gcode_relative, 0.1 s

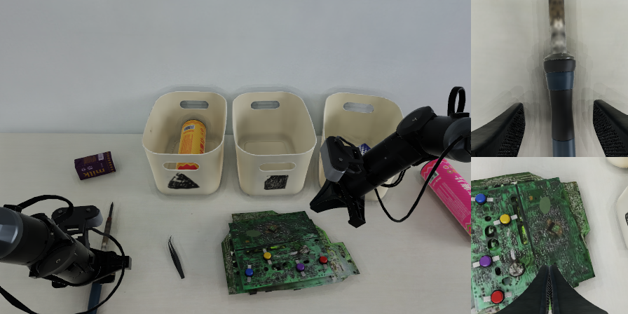R 376 -135 123, 3 61 -79, 100 -6 0, 0. L 289 287 23, 31 3 -95, 10 -99 0, 54. Camera -45 17 624, 74 1 -67, 0 -100 0

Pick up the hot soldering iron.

T2 G91 G1 X-0.3 Y-0.1 Z-0.3 A0.0 B0.0 C0.0 S53.1
